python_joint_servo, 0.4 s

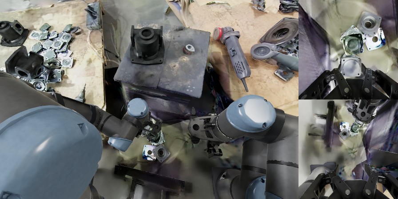R joints -17 -45 -146 -79 90 -17, 179 -200 260, -1 0 -100, 100 0 -1, 88. L joints -117 -113 -143 -15 90 89, 260 59 42, -1 0 -100, -90 45 1, 68. Camera 72 -1 871, 40 4 -92, 4 -100 -2
right.servo_j([-0.291, -0.791, -2.539, -1.386, 1.574, -0.295])
right.gripper.move(0.088)
left.servo_j([-2.035, -1.973, -2.496, -0.253, 1.570, 1.562])
left.gripper.move(0.068)

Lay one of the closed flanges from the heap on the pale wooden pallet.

left.servo_j([-2.041, -1.853, -2.509, -0.358, 1.570, 1.556])
left.gripper.move(0.044)
